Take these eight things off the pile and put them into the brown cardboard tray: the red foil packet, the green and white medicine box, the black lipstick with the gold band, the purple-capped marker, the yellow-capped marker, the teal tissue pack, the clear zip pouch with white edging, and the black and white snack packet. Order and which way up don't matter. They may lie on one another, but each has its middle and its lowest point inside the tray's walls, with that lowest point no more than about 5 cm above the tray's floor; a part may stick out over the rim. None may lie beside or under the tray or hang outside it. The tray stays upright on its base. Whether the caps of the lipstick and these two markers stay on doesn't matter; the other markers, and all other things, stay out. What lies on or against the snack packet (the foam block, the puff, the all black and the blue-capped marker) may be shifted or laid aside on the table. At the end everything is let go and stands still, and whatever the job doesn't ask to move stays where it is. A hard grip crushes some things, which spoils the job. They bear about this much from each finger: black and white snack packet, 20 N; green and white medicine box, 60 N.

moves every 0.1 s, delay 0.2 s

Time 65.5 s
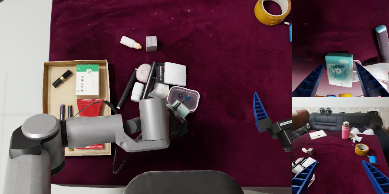C577 R583726308474525593596500527102e572713183 L524783302524594524430499571068e444703271

L501500500500500500460
L501500501500500500460
L500500500500500500460
L500500500500500500460
L499486500
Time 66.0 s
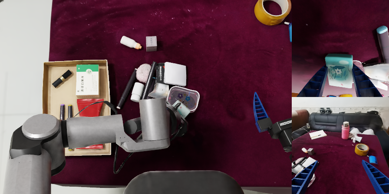C577 R583726308474525593596500527102e572713183 L524783301524594524430500571048e444703270

L498472500
L491463501498496500490
L483462499496492500490
L474467497494488501490
L470473495492485501490e480474512
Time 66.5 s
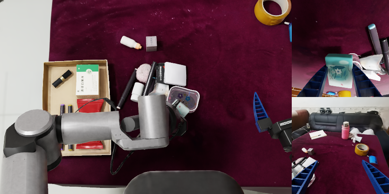C577 R583726308474525593596500527102e572713183 L521773300523595522427502569048e441699273

L467476495492485502490e478469512
L466475496493486503490
L470478495493487502490
L475480497494488501490e482475505
L485489499497493501490e489479505
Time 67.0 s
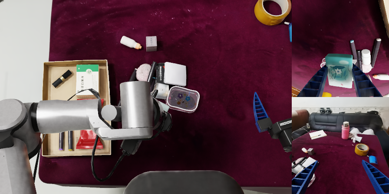C577 R583726308474525593596500527102e572713183 L506760297515598512412507547048e431689277

L494496502
hold
hold
hold
L493503500498499499490e493501496
